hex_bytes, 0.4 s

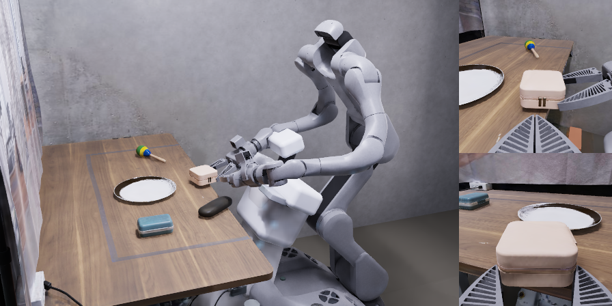R -77 805 1922, -76 34 -56, -59 -1 81, 91. L -31 753 1761, -57 37 73, 79 -1 62, 0. Camera 834, 0 34 94, 100 0 0

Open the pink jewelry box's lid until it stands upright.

79686A8008227FF7EE53878D849A458087FE802FFF
